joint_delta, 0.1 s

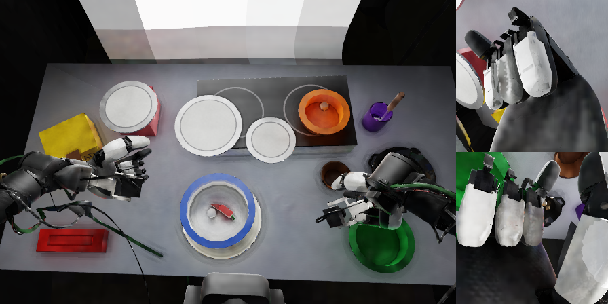R joints -22 -47 47 -15 -82 89, 351 -236 107, 73 29 -62, 31 66 68, 25, tips 44 98 66, 46 46 72, 26 75 5, 39 74 -10, 51 73 -28. L joints 34 -41 61 -20 39 -74, 440 212 144, 81 -56 -16, -13 9 -99, 24, tips 19 -97 76, 19 -46 77, 18 -73 13, 35 -73 3, 51 -72 -7. Camera 150 -8 870, 36 4 -93, 2 -100 -4

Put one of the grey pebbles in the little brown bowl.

R478506515439520426506t500500500 L500500500500500500504t500501500i500499500m500500500
